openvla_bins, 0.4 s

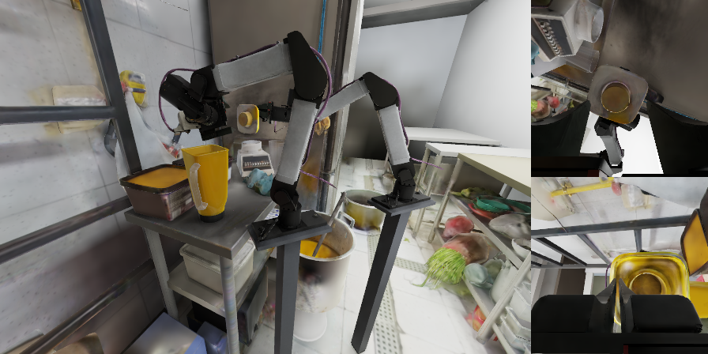R -61 -264 730, -99 -12 -4, -13 97 20, 4. L -131 -206 667, 10 -12 99, -24 -97 -9, 77. Camera 929, 0 -93 -36

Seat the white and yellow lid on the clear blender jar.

128 128 128 128 128 128 0 147 127 142 127 124 126 229
